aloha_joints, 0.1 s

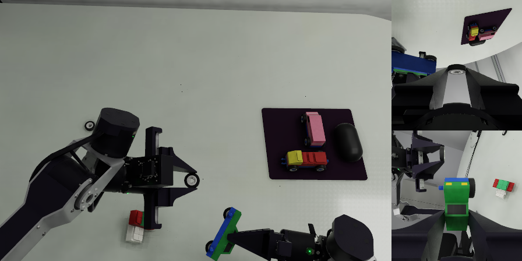R joints 25 57 11 37 -56 -112, 159 -51 212, 13 99 -8, 25 -11 -96, 31. L joints -31 76 68 -40 33 48, 245 32 261, 19 -76 -62, 97 7 22, 27. Camera 23 16 885, 46 2 -89, 5 -100 1
[-0.546, 1.322, 1.185, -0.707, 0.576, 0.836, 0.31, 0.444, 0.991, 0.196, 0.652, -0.977, -1.954, 0.35]

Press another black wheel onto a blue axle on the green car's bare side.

[-0.649, 1.286, 1.181, -0.695, 0.536, 0.800, 0.16, 0.441, 0.990, 0.195, 0.641, -0.972, -1.953, 0.19]
